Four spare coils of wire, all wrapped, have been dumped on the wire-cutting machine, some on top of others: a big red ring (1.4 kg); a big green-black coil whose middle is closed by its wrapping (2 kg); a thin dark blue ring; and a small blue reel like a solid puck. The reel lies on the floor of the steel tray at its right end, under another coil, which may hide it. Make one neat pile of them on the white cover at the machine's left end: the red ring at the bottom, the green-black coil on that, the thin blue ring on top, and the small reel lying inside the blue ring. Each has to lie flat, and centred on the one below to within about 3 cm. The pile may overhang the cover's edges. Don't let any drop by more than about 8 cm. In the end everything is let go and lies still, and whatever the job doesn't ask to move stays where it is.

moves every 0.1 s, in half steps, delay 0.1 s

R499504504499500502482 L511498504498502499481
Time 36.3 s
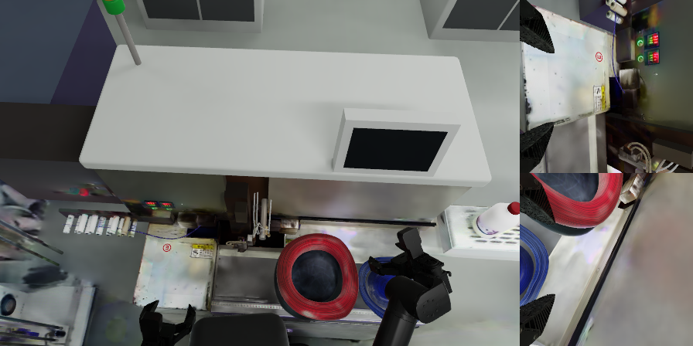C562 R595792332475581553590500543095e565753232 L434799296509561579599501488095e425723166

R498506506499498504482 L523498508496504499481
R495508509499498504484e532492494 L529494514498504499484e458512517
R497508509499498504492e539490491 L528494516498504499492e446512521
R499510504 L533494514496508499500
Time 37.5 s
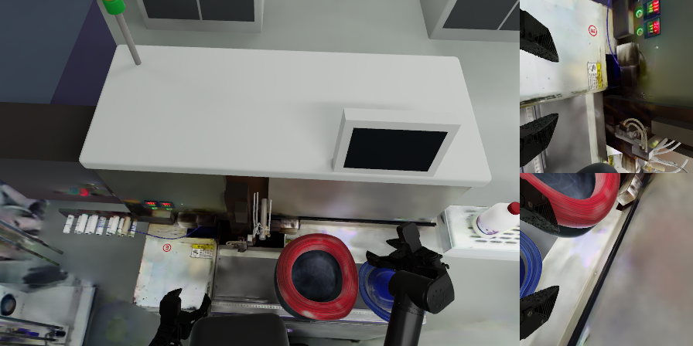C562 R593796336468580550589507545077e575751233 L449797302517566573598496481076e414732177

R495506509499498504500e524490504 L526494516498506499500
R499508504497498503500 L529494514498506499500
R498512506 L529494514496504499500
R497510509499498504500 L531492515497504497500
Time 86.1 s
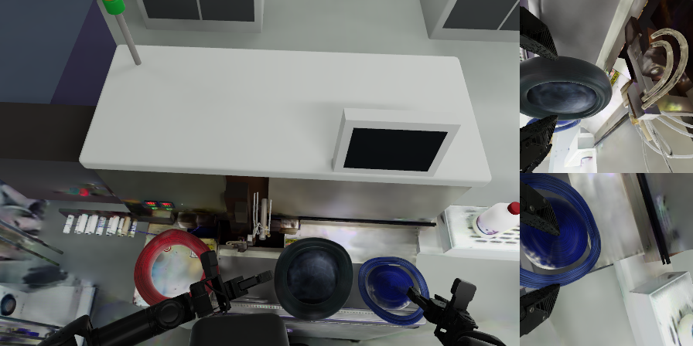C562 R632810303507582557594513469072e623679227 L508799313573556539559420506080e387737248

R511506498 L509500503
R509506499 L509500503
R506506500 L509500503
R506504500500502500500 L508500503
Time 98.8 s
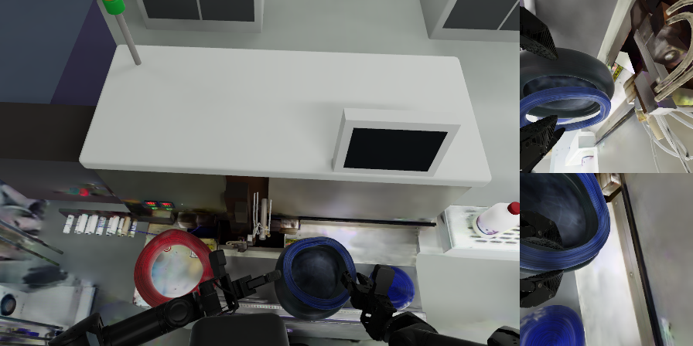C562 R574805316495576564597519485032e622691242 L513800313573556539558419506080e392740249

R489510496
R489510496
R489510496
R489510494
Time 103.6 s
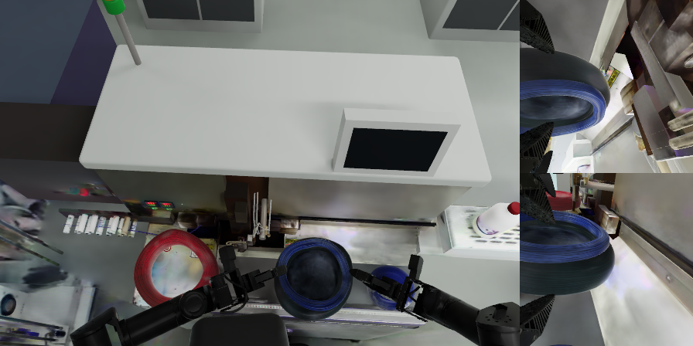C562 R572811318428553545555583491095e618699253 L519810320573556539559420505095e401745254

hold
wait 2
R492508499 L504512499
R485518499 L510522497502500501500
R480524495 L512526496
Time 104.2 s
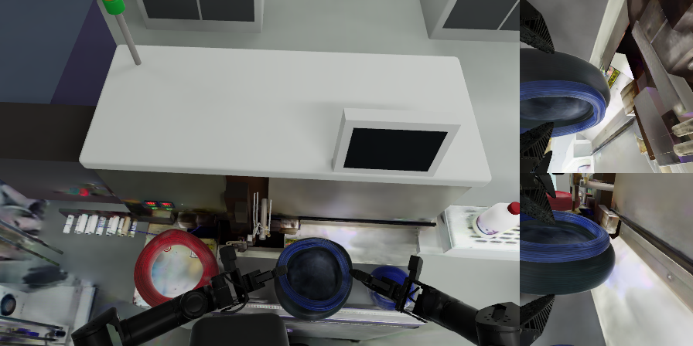C562 R571813318428552546555583491095e618699254 L520812320573556540560420504095e402745254

R482522496501500498500 L511524493501500498500
R487518495 L508520496
R487516495 L503520497
R491518497 L505518498
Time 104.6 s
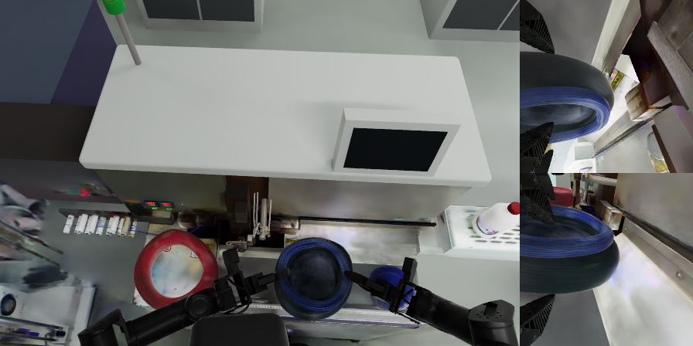C562 R568816317429553546556583491095e616702255 L522815319573555540559419504095e405746254

R494518498 L503520497
R494518498 L503518497
R494516498 L503516499
R494510498 L503510499
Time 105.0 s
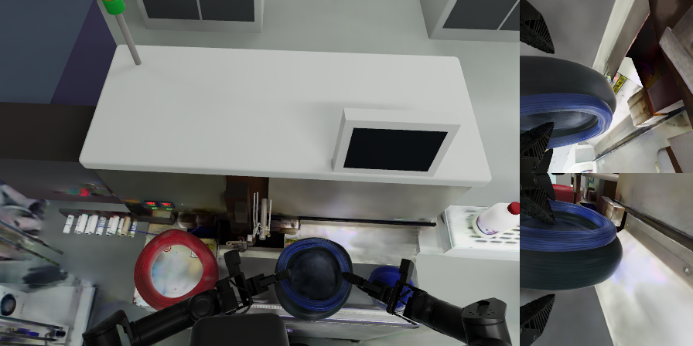C562 R567820317429553546556583491095e615704256 L523819319573555540559419504095e407747254

R494508498 L505508498
R492506499 L507506498
R489506500 L509506499
R489504500 L507506498
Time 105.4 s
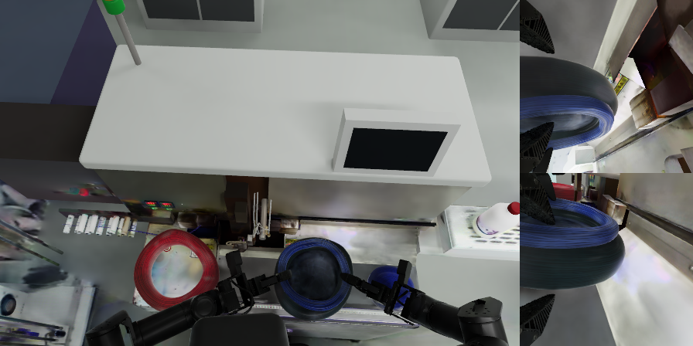C562 R566821317429553546556583491095e614705257 L524820319573555540559419504095e408748254

R489504500 L507506498
R489504500 L507506498
R492504499 L507506498
R492502499 L507504498
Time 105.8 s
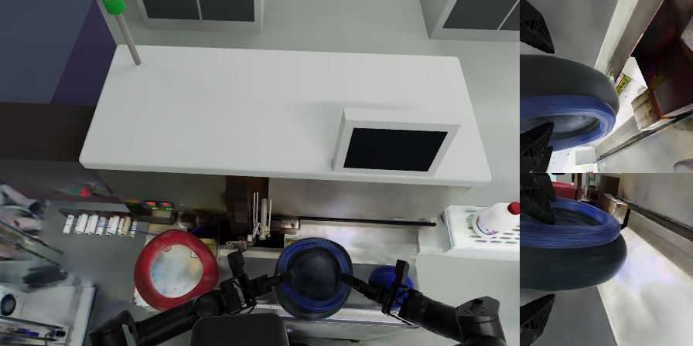C562 R564822317429553546556583491095e614706257 L526821319573555540559419504095e410748254

R491502501 L507504498
R489502502 L507504498
R489504502 L507506498
R489502502 L507506498
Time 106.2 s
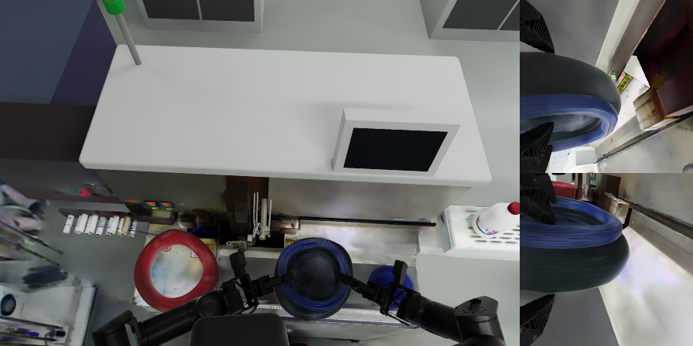C562 R563822317429553546556583491095e614707258 L527821318573555540559419504095e411749254

R489502502 L509504499
R493500502 L504502499
R495500502
R497498503
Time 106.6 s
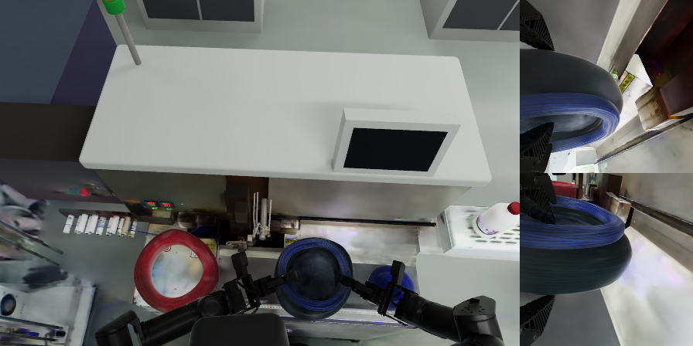C562 R562823316429553546556583491095e613707258 L528822318573555540559419504095e412749254

R497498503
R499498504
R499498504
hold
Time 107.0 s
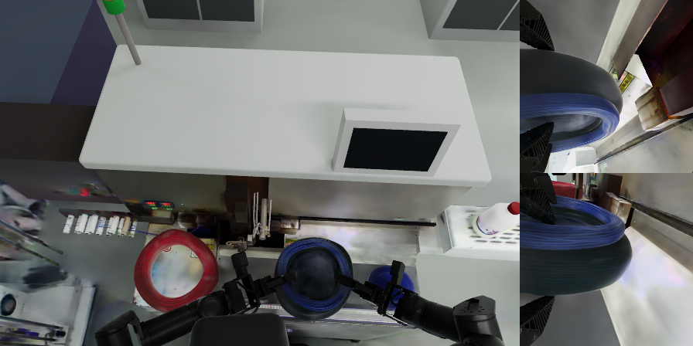C562 R561823316429553546556583491095e613707258 L528822318573555540559419504095e412749254

hold
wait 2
R500500500500500500460 L498502499500500500460
R500500500500500500460 L497504501500500500460
R500500500500500500460 L499502502500500500460
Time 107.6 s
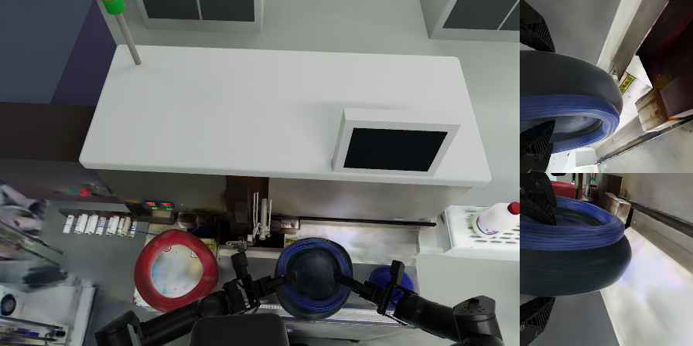C562 R561823317429553546555583491090e613707258 L528822318573556540559419504088e412749254

R500500500500498500460 L502498501501500498460
R500492500500498500460 L502490501501500498460
R500484500500500500460 L503482499500500500460
R499474497 L503472497
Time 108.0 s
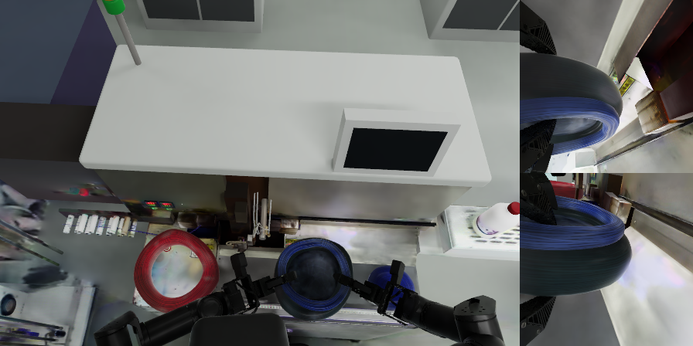C562 R561823315429554545556582490089e614706257 L527823317573556539560420505086e411749253

R499464502 L504462501
R499460504 L501458503
R496460505 L501458503
R499472508 L502470505
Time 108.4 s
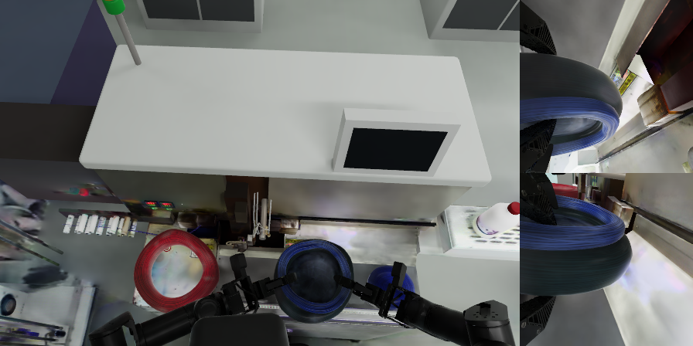C562 R561818314429554545556582489089e616703255 L527818315573557539560420505086e409749253

R500482513 L503480510
R499486515 L505484510
R499488515 L505484510
R500488513 L505486510
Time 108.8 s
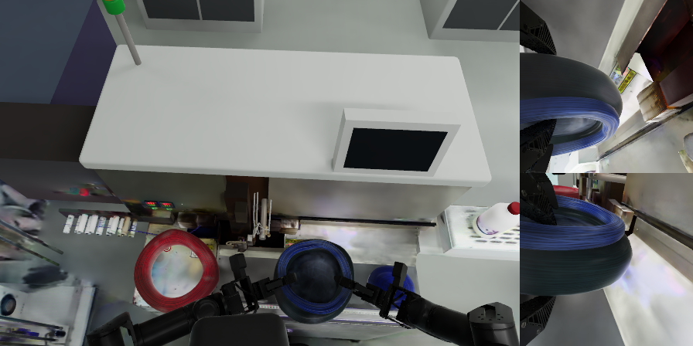C562 R561817313429554545556582490089e617701254 L527817315572557539560420505086e408748253

R500488513 L504488508
R500490511 L504490506
R500494506 L503492503
R499496504 L504494501
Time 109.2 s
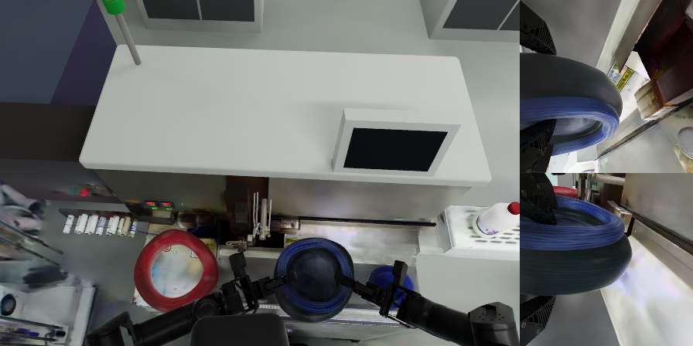C562 R561816314429554546556582491089e617701253 L527816316572556540560420505086e408748252

L504496501
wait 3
R479480486502500501490 L482480485503500499490
R459462471503500499490 L461464471
R450456461503498499490 L452456462503500499490
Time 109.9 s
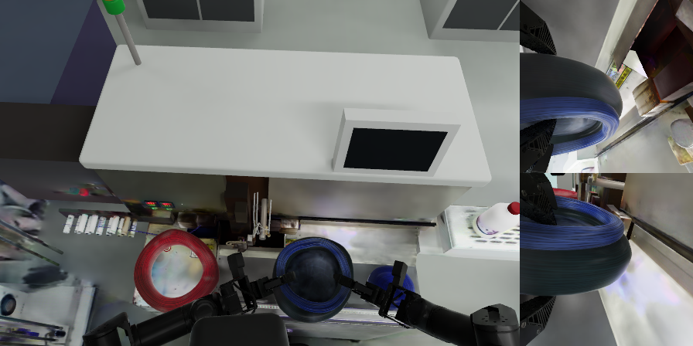C562 R557812313429553547556582492089e618698251 L523812314573555541559420503085e403747251

R450456461 L453456460
R448458460502500501490 L452456462503500499490
R448458460503500499490 L452456462
R450458457 L451456459503502499490
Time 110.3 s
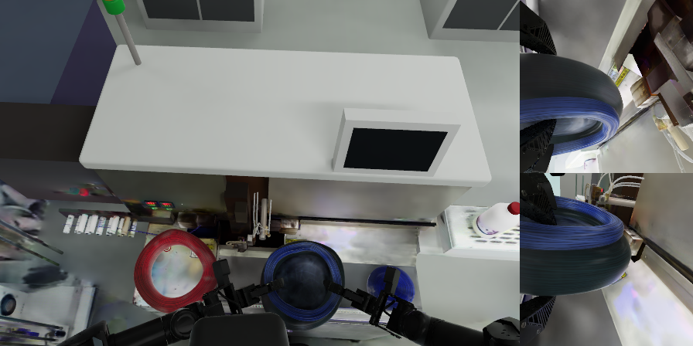C562 R547802307429552548556582494089e621693244 L513803308573554542559419502085e391741245

R448458454500498500490 L451458457
R448460454502500501490 L451458457504502499490
R450460455 L451458457
R460472464498500499490 L463470468
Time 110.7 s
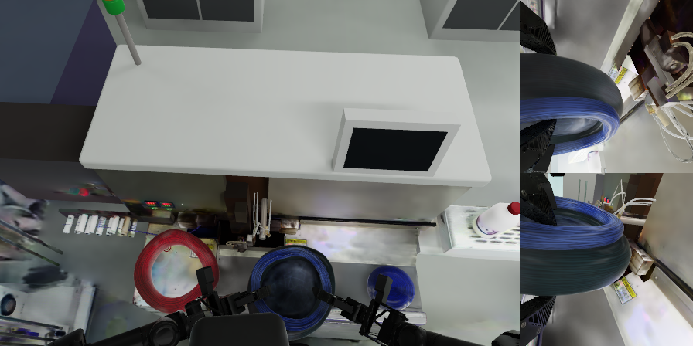C562 R537793300429550549556583496089e622689239 L503794301573553543558419500085e381734240

R469484474 L472482477
R473490480 L476486483503500499490
R473490480501498498490 L476488483
R473490480 L476488483
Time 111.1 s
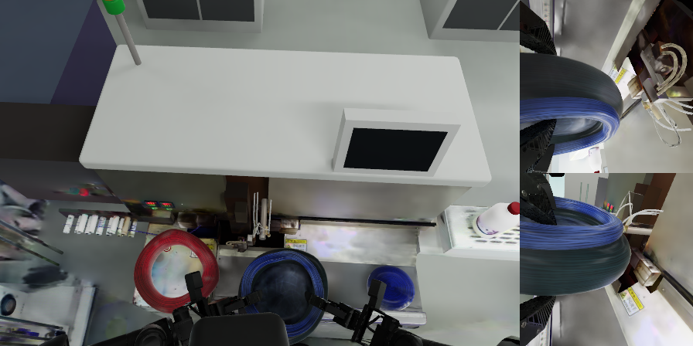C562 R532790297429550550557582497089e623688238 L498791298574552544558418499085e375727237

R475492481 L480488484
R474498482 L477492488
R469500485 L474496491
R467500486 L471496492
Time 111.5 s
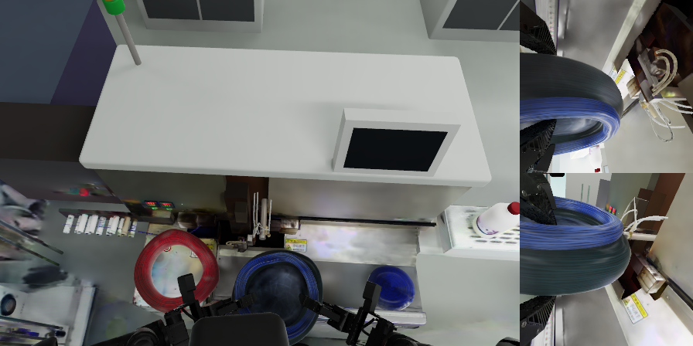C562 R528788295429550550557582497089e623689238 L494789296574552543558418499085e372723236

R466500488 L471496492
R466502488 L471496492
R467502486 L471498492
R467502486 L471496492
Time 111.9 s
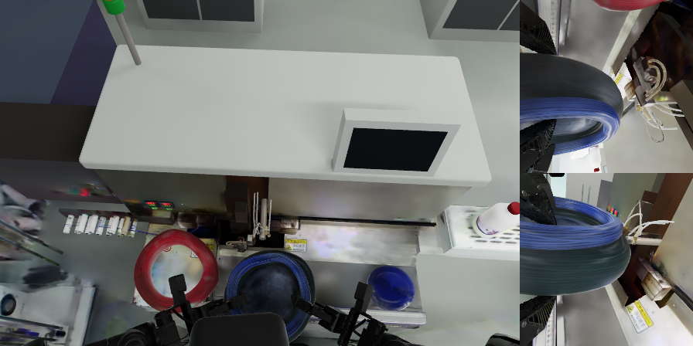C562 R522787295429550550557582497089e622692241 L487788296574552544558418499085e368717235

R466502488 L470498494
R465504490 L470500496
R465506490 L470500496
R466506488 L470502496
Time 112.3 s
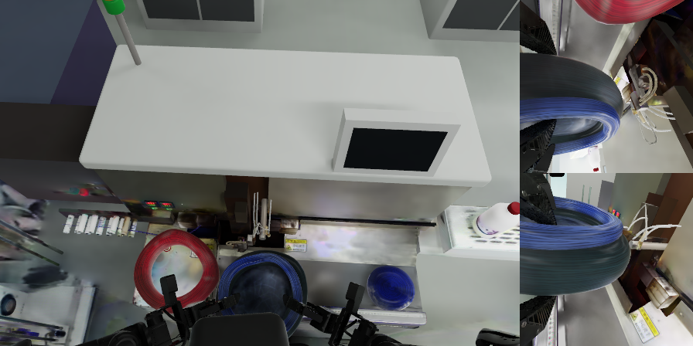C562 R516787295429550550557582497089e621695244 L481788296574552544558418499085e366712234

R468506489 L470500496
R466506488 L470502494
R465506490 L470502496
R472506490 L476502496
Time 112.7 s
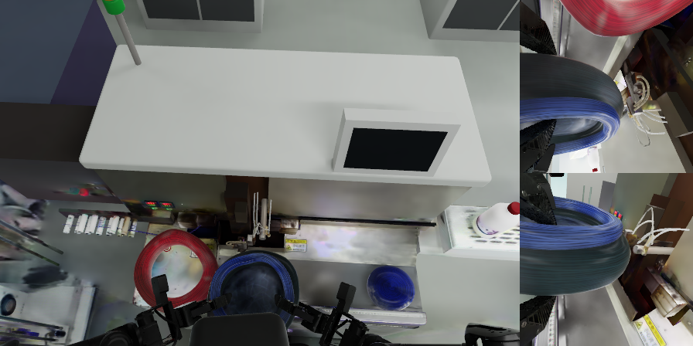C562 R510787295429550550557582497089e619699247 L476788296574552544558418499085e364707233

R472506490 L476502496
R468506489 L472500496
R465504490 L470500496
R465504490 L470500496
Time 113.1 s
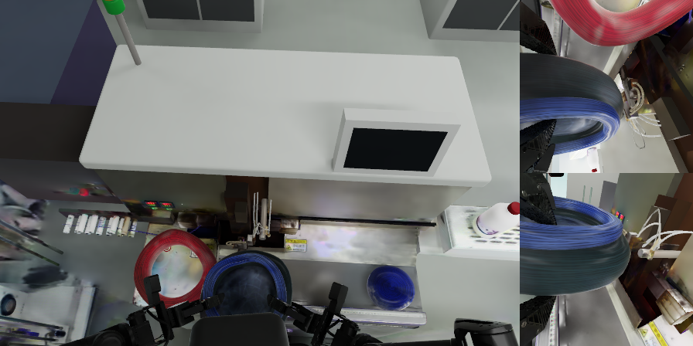C562 R504787295429550550557582497089e617704251 L470788296574552544558418500085e362702233

R465504490 L470502496
R465506490 L470502496
R465506490 L469502498
R471504492 L475500498
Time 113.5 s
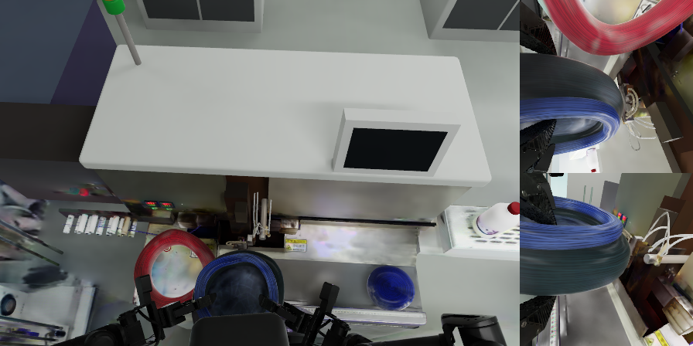C562 R499787295430550550557582497089e615708254 L465788296574552544558418500085e361698232

R471504492 L475500498
R467504491 L472500496
R465504490 L469500498
R465504490 L470502496
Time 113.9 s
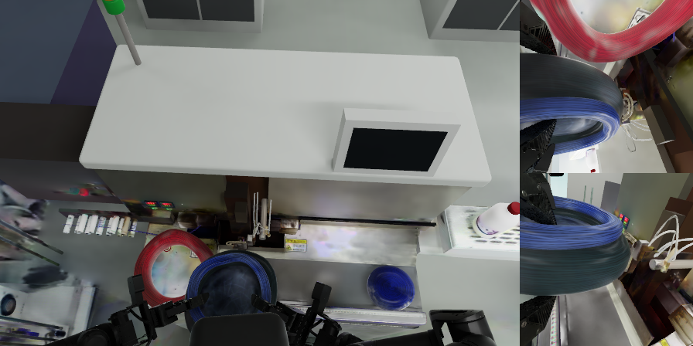C562 R494787295430550550557582497089e612712257 L459788296574552544558418499085e360694232

R465504490 L469502498
R465504492 L469500498
R465504492 L469500498
R469504491 L473500497
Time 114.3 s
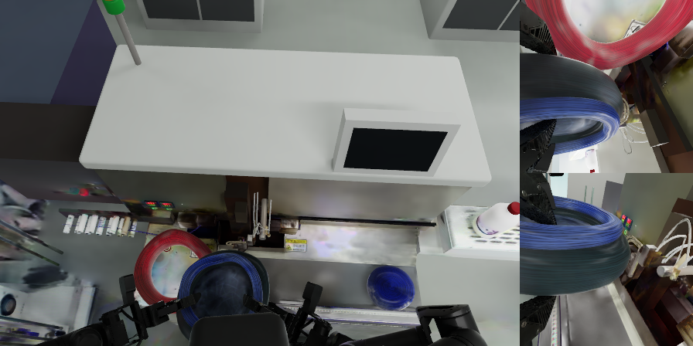C562 R488787295430551550557582497089e608716260 L454788296574552544558418500085e360690232

R469504491 L473500497
R468504493 L473500499
R466504494 L470500500
R466502494 L470500500
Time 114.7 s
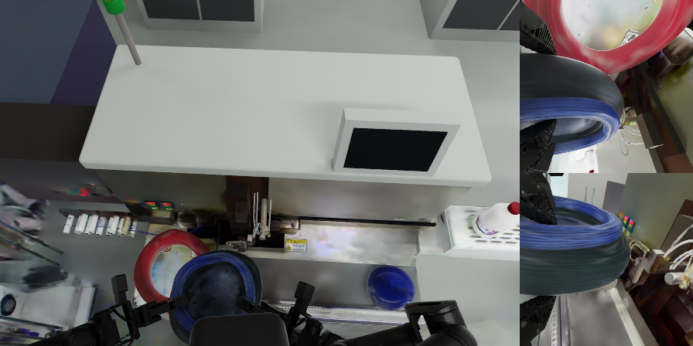C562 R482787295429551550557582497089e604720263 L448788296574552544558418500085e359687232

R466502494 L468500499
R466502494 L468500499
R464502494 L468500501
R470502496 L474500501
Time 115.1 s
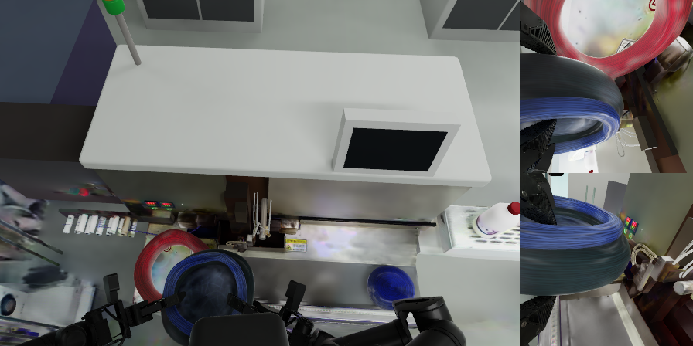C562 R476787296430551550557582497089e599725266 L442788297574552544558418499085e359684231

R471502498 L475500504
R470502502 L472500507
R467502503 L469500508
R466502505 L471500511
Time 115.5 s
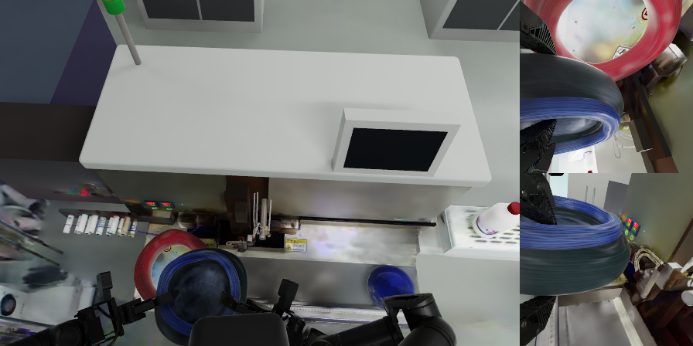C562 R471788297430551550557582497089e594727268 L437788298574552544558418499085e359683231

R466502505 L471500511
R466500505e475520506 L471500511
R466500505 L471500511
R471502503 L474500508
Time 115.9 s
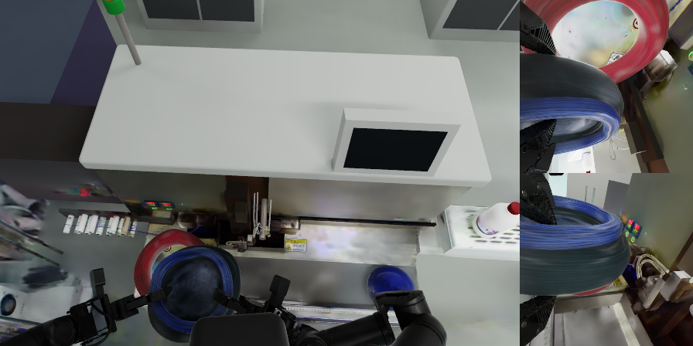C562 R465788300430551550557582497089e590730270 L431789301574552544558418499085e359683232

R473502505 L477500511
R473502510 L476500515
R472500513 L474500519
R471500515 L476498521
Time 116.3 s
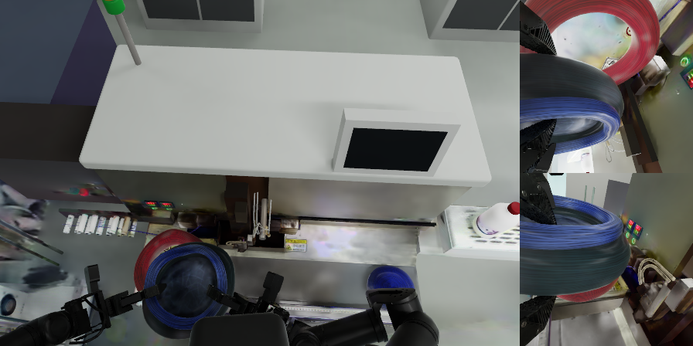C562 R462788302430551549557582496089e587732271 L427789303574552543558419499085e359683232

R471500515 L476500521
R471500515 L476500521
R472500513 L474500519
R475498510 L478498515
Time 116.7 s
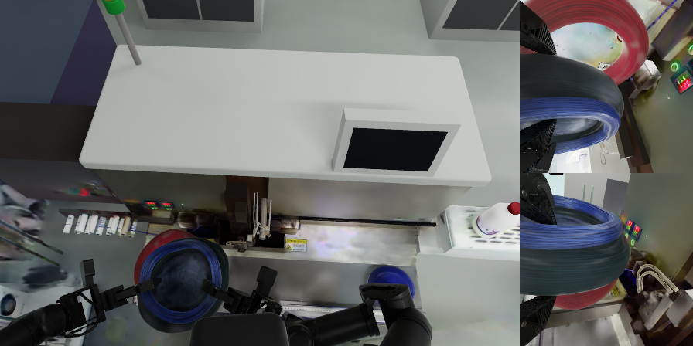C562 R457789307430551549557582496089e582733274 L422790307574552543558419499085e359685233

R476498513 L479498518
R474500514 L477498522
R472498518 L475498523
R473498516 L475498523
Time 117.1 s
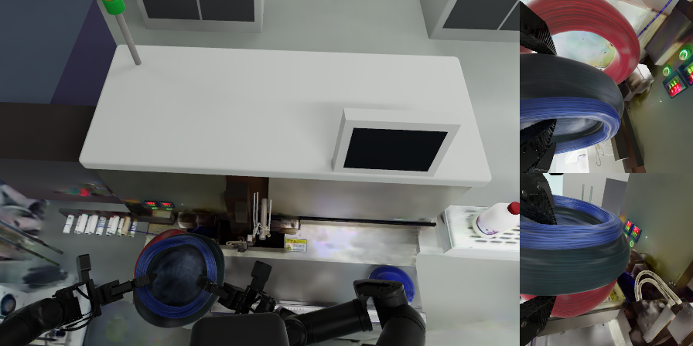C562 R453789310430551549557582496089e579733276 L419790311574552543558419499085e360687233

R474498514 L477498522
R476498513 L478498520
R477498511 L479498518
R480498510 L481498517
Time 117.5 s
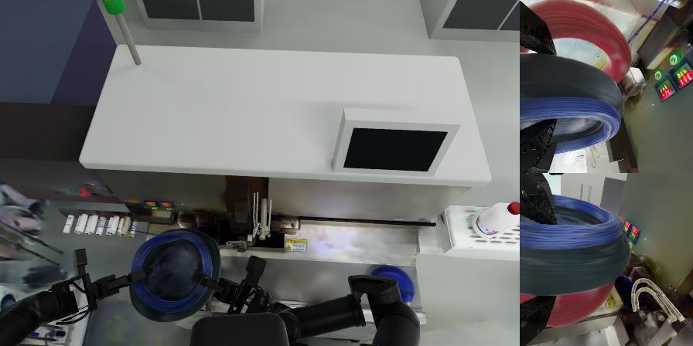C562 R450790314430551549557582496089e576733278 L416790314574552543558418499085e360690234

R480498508 L482498515
R483496505 L485496512
R484500503 L487500508
R487504502 L489504507
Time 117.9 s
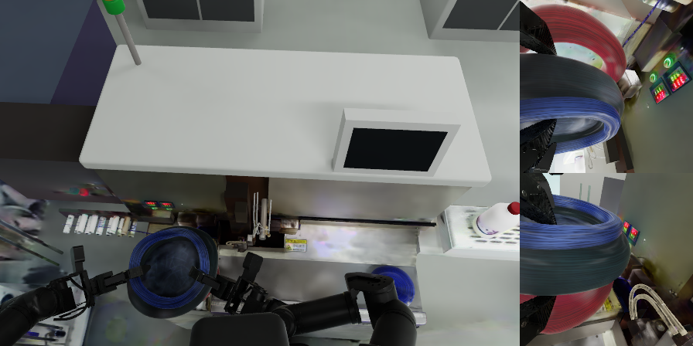C562 R448790316430551549557582496089e574734279 L413791317574552543558419499085e360692235

R487506500 L489506507
R487506500 L489506507
R487506500 L490506505
R488504498 L490504505
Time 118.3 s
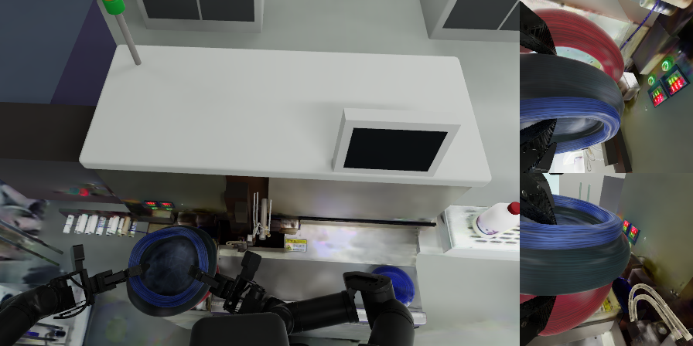C562 R447792317430551549557582496089e573734279 L413792318574552543558419499085e361694236

R488504498 L490504505
R487504500 L490504505
R488504498 L490504505
R488504498 L490504505
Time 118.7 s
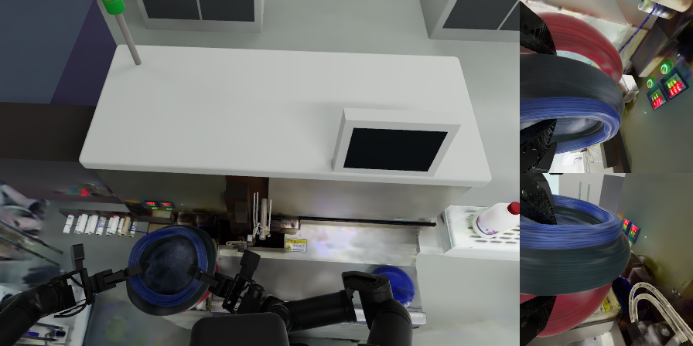C562 R446793318430551549557582497089e571734279 L412794319574552543558419499085e361695236

R488504498 L490504505
R488502498 L490504505
R488502498 L490502505
R485504499 L488504504
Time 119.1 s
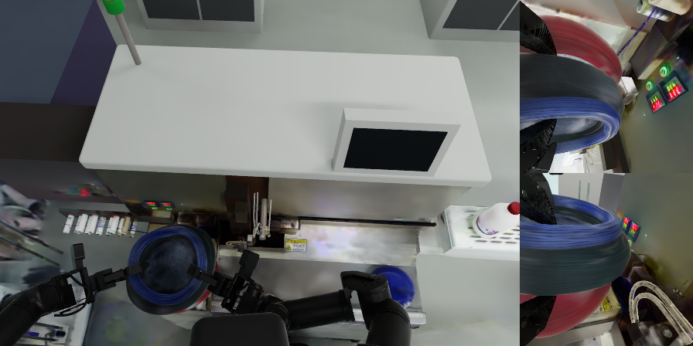C562 R445794319430551549557582496089e570735279 L411795319574552543558418499085e361697237

R488502498 L490502503
R491498495 L493500502
R492496493 L494498500
R492496493 L494496500
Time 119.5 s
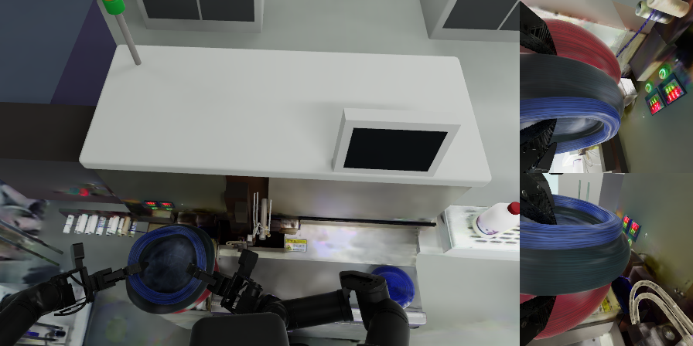C562 R445795319430551549557582496088e570735279 L410796320574552543558419499085e362698237

R491496495 L494496500
R491496495 L494496500
R492496493 L494496500
R492496493 L494496500
R492496493 L494496500
R494494494502500501514 L494494500500500500514
R494492494502500501508 L491492501500500500510
R498492493500498500507 L485492501500498500509
R503492491 L473500503501498503505
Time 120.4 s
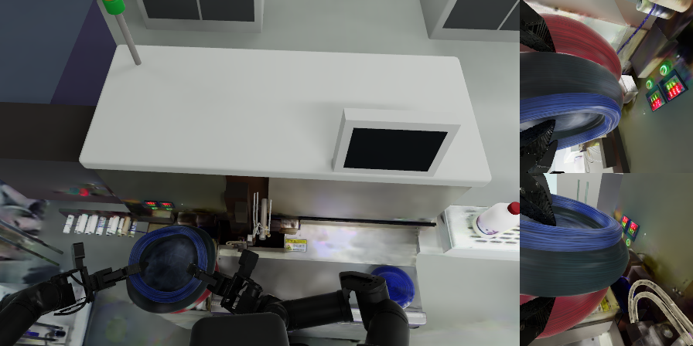C562 R445795319430551550557582496093e570735279 L411794320575550543557418498091e361698237

R512492496 L468502501
R515494499 L465504503
R518494498 L465502503
R518494496 L463504502
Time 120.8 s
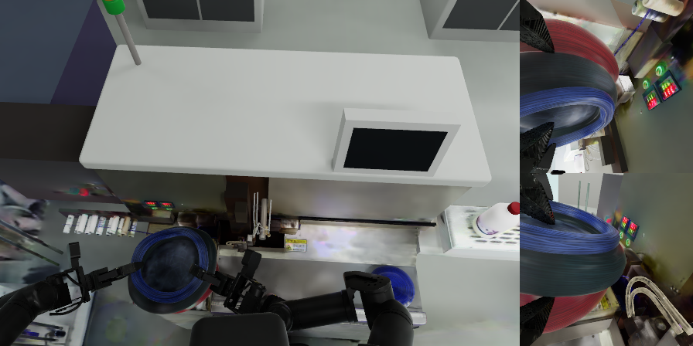C562 R447794319430551549557582496095e573734279 L409792321576549544556417496095e361698237

R521492495 L455516488494498506500
R525490494 L453514488494498506500
R515492495 L463514491495496507500
R517492489 L469500487495498507500
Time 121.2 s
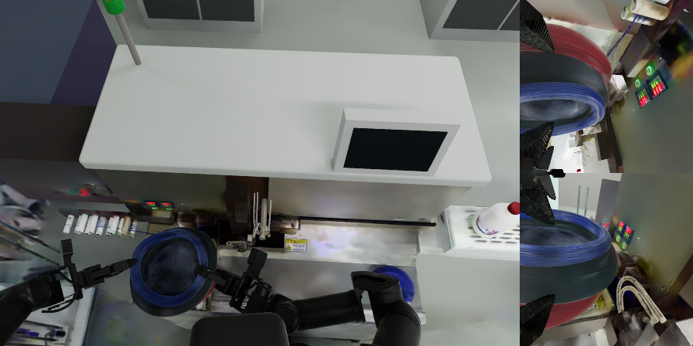C562 R451791319429549550556583498095e577732279 L404790322576548544555417496095e361696237

R519478483 L469482480494498506500
R515456482 L472460477494498506500
R510442482 L479446476495498507500
R505466487 L482474479495498507500
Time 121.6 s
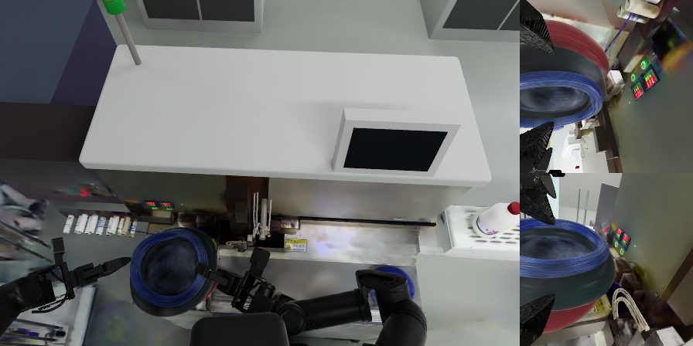C562 R453782318429549550556583498095e580730279 L402781321576548544555417497095e360690236

R505498491 L480506484495500507500
R509518493 L484522486494498504500
R508518490 L482520490494498504500
R508518490 L482520490496498505500
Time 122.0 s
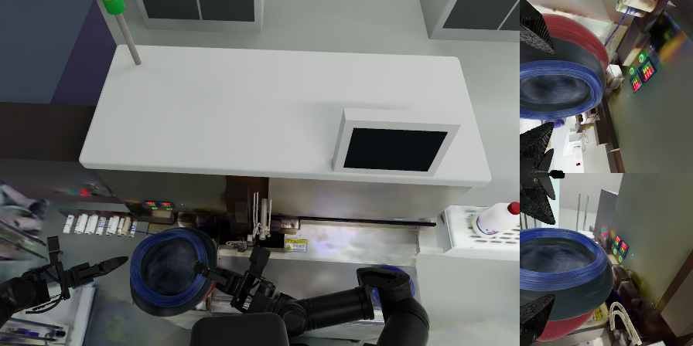C562 R452777318428549550555583498095e581728280 L402777320576549544556417496095e360686234

R508518490 L482520490496498505500
R505516491 L487516489496498505500
R502510494 L490510492
R501506496 L497504497
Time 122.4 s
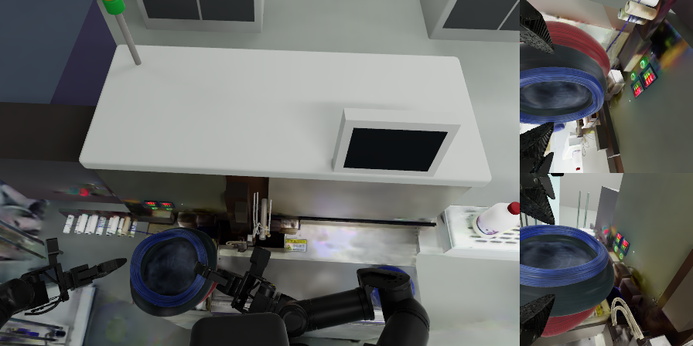C562 R453779317429550550557582497095e581728280 L400779319574551544558418498095e360685234

R501504498
hold
hold
hold
